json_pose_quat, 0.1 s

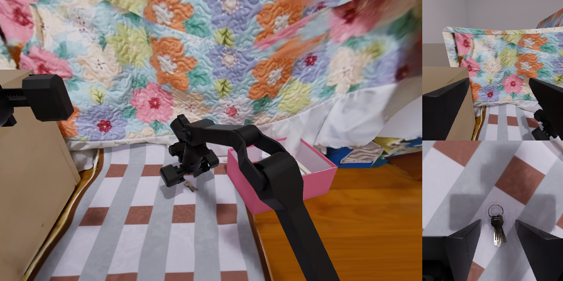R 458 39 36, 30 19 -94, 53 -85 0, 49. L 246 271 445, 100 9 4, 9 -100 -1, 86. Camera -121 -22 569, 84 -2 -55, -3 -100 0
{"right": {"position": [0.458, 0.039, 0.036], "rotation": [0.049, -0.945, -0.273, -0.173], "gripper": 0.049}, "left": {"position": [0.246, 0.271, 0.445], "rotation": [0.036, -0.694, -0.029, -0.719], "gripper": 0.086}}

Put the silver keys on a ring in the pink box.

{"right": {"position": [0.458, 0.039, 0.035], "rotation": [0.048, -0.945, -0.273, -0.172]}, "left": {"position": [0.250, 0.271, 0.442], "rotation": [0.033, -0.700, -0.030, -0.713]}}
